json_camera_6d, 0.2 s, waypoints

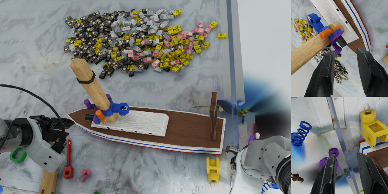R 208 151 641, 9 30 95, -93 -31 19, 25. L -178 72 682, 55 0 83, -58 72 38, 25. Camera 717, -21 -55 -81
{"right": {"position": [0.208, 0.151, 0.641], "rotation": [-0.349, 0.903, -0.252, -0.933, -0.308, 0.189], "gripper": 0.025}, "left": {"position": [-0.178, 0.072, 0.682], "rotation": [0.598, 0.694, -0.401, -0.579, 0.720, 0.382], "gripper": 0.025}}

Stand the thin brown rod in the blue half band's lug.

{"right": {"position": [0.239, 0.159, 0.630], "rotation": [-0.246, 0.945, -0.215, -0.955, -0.199, 0.220], "gripper": 0.025}, "left": {"position": [-0.181, 0.070, 0.683], "rotation": [0.606, 0.692, -0.393, -0.576, 0.722, 0.382], "gripper": 0.026}}
